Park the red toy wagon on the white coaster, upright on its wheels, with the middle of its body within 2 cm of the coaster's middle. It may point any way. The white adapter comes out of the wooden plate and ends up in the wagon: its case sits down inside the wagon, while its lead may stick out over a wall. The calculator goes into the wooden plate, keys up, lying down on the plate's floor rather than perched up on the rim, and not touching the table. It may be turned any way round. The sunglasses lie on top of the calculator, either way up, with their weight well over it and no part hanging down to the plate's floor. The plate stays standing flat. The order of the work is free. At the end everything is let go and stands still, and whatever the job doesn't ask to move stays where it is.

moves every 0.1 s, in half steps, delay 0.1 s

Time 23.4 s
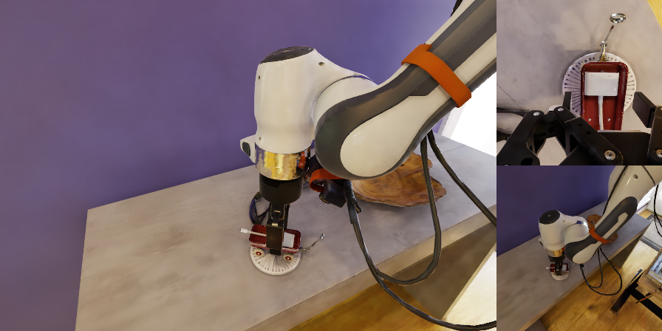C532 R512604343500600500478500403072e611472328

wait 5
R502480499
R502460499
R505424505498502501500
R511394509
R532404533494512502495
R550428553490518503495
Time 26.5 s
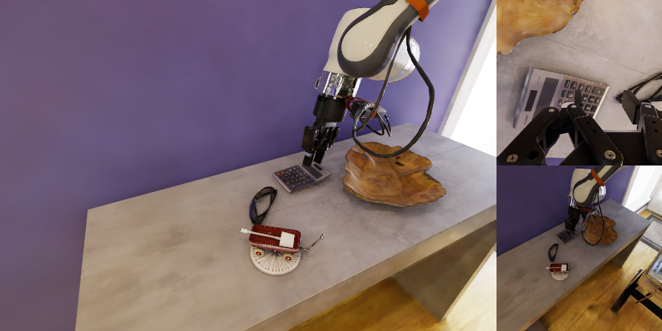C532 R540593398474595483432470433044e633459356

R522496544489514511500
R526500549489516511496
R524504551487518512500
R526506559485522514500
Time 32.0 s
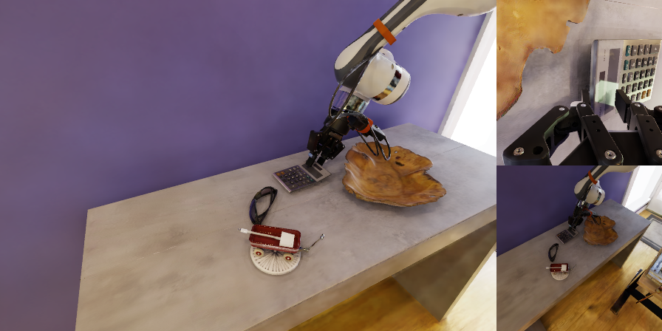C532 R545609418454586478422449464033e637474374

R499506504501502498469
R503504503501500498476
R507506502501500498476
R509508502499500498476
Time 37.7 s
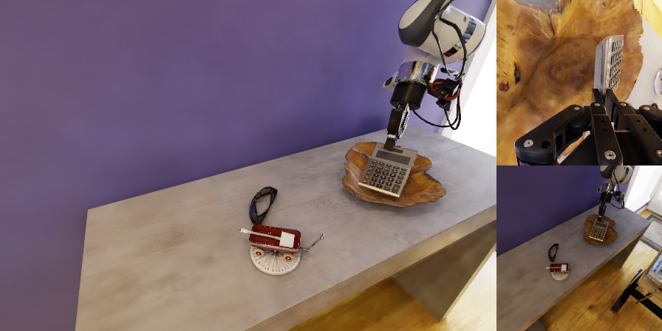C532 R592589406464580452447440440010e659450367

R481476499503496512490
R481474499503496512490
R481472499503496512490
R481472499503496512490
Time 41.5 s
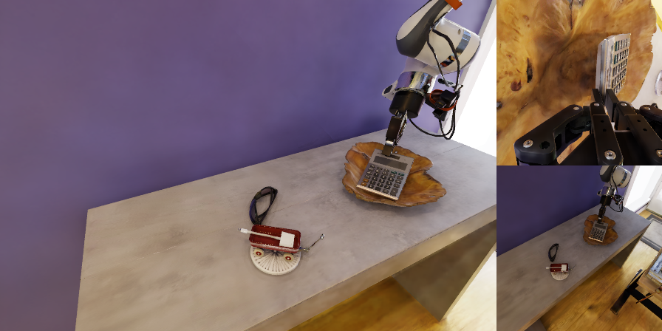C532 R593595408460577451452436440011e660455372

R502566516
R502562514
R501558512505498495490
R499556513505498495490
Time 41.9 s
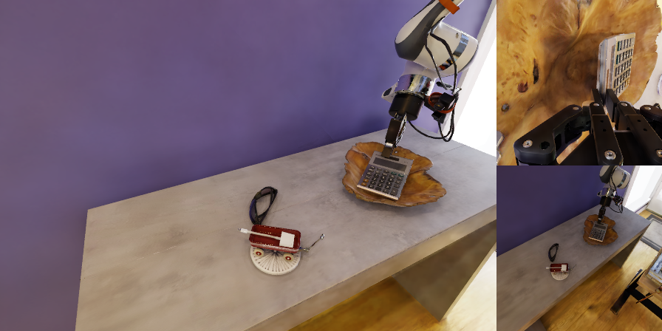C532 R593596409460577450452436440012e660456373

R499554513505498495490
R499554513505498495490
R499554511505498495516
R499552511505498495516
R499552511505498495516
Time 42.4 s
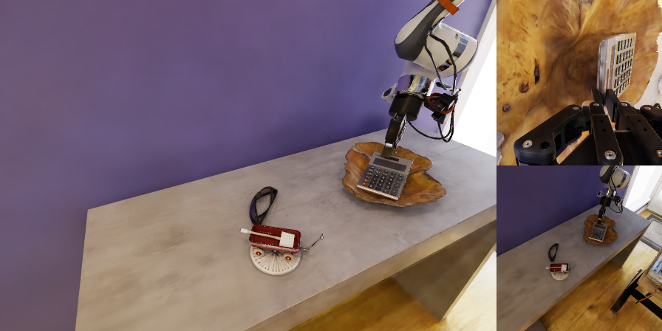C532 R593598409460577451451437440021e659457374

R498544509503498497507
R498532509
R498516509
R500504508
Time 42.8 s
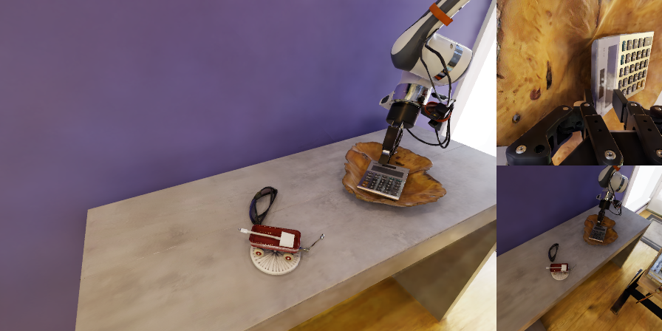C532 R593603409461578452451438439028e658460376

R502494506
R501492502
R501492498
R503494495
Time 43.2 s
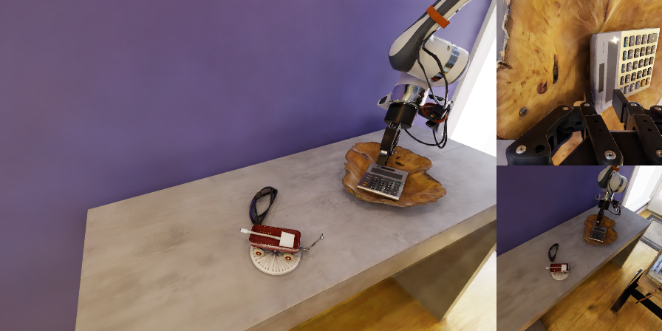C532 R593604411461579452451438438028e658461377

R504494493
R504494493
R504494493
R504494493
R505494495
R503494495
R503494495
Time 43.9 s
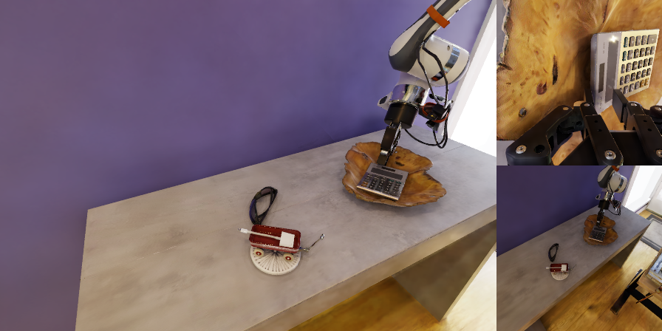C532 R593604411461579452451438438028e658461377

R501496496
R501496498
hold
hold
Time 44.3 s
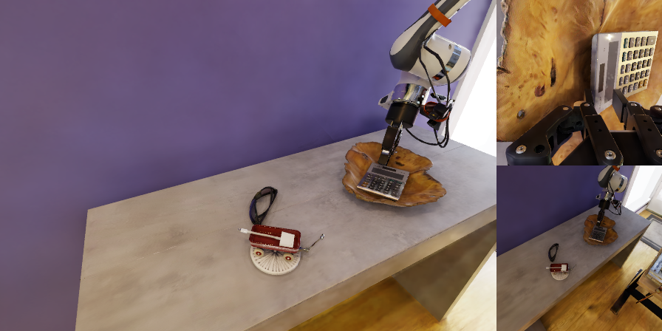C532 R593603410461579452451438438028e658460376

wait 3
R504492507
R508480514
R513456519
R515436525
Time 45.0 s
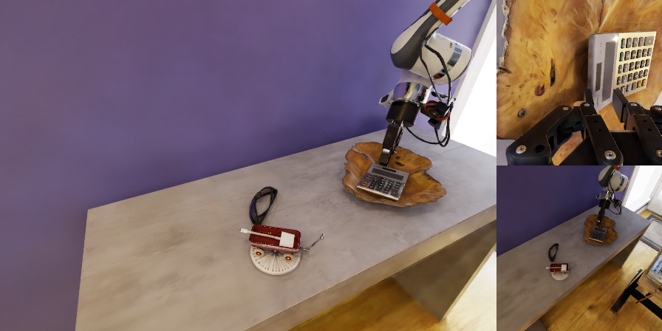C532 R594601411461578451451438438028e658458375

R488420508502512493500
R458410491505524486500
R434424470505532482508
R418438458507534479508
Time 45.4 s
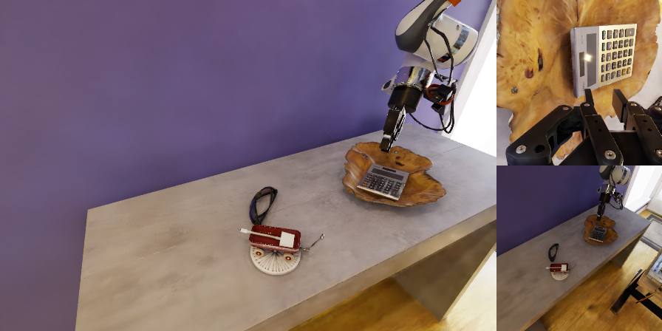C532 R591589412462580455444441442030e658452369

R420456457507534481506
R419474460507536481500
R418486466508538483500
R422494473506538484500
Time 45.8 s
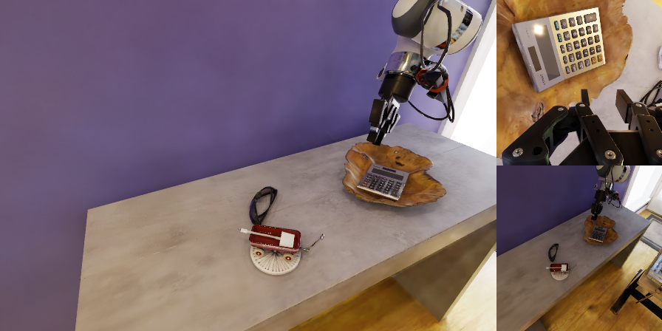C532 R578583405464586463430449450036e654447360

R418500473507538486509
R415506476507538486509
R415508477507536486507
R411510477506536484500
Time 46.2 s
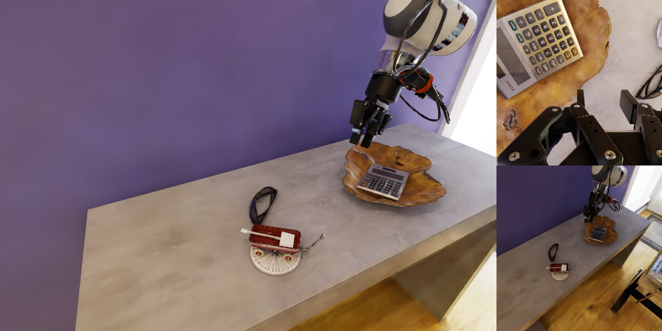C532 R566582399465589471418456463046e649446355

R409514479507536481500
R409516487507534481500
R404520489508534483509
R400526492508536483509
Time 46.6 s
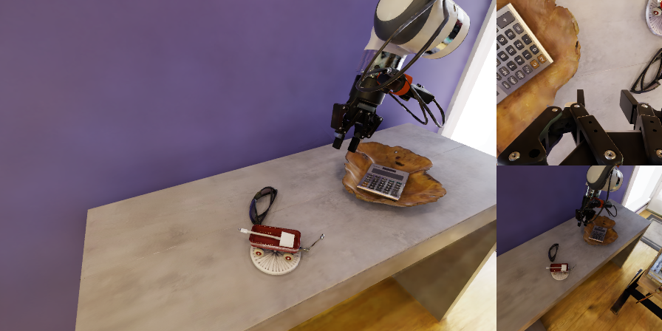C532 R555581394469593478410464474047e644446351

R401530494506534484507
R398532492506534484500
R395532493508536483500
R397532495508534483500
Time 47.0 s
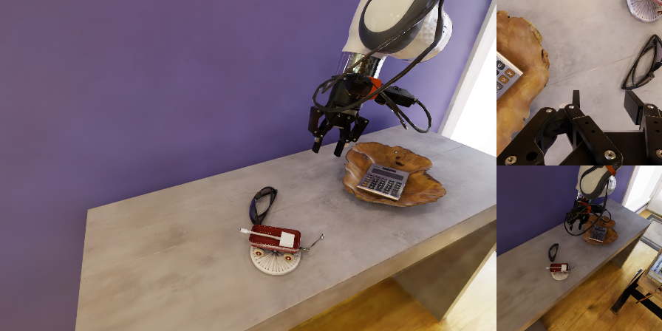C532 R542582389475596485404474491055e636450346

R394532491505534482509
R393532488505534482509
R395532489505532482507
R395534489505532482500
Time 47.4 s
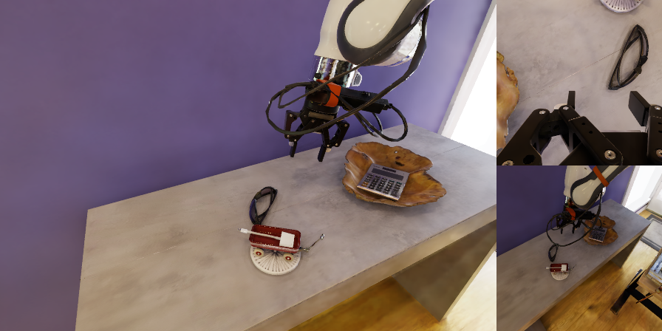C532 R530582385481598491402481504064e628455341

R393536488505534480500
R395536489505532480500
R402540491505530482509
R412546495506528484509
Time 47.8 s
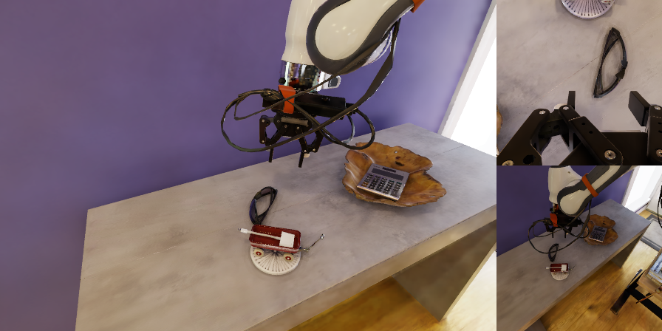C532 R516583380489599495403491522066e619464337

R425548500507524486506
R436548503507520488500
R448544506506516490500
R462544506504512491500
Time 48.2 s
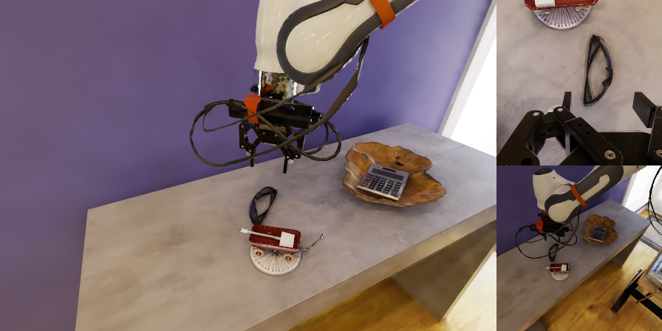C532 R508586378495600498406496533072e613472335

R474544509502510493500
R480546510502508493500
R484548509502508493500
R485548506502506493500
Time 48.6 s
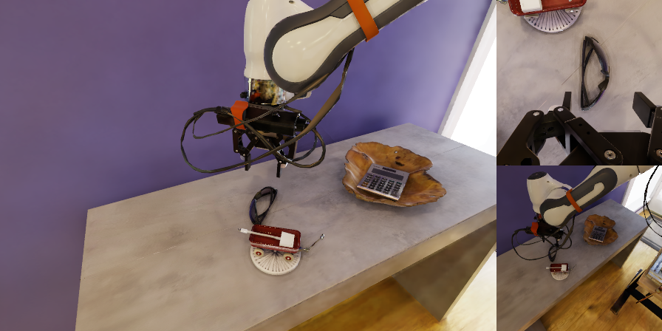C532 R506588378498600499407498537072e610477335

R487546506503506495500
R487540506503504495500
R489534505
R491528505
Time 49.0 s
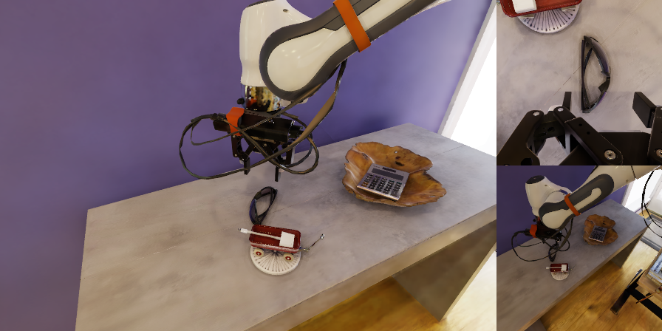C532 R506591379499600499408500540072e609480335

R491526505
R493526504
R492524502
R494518502
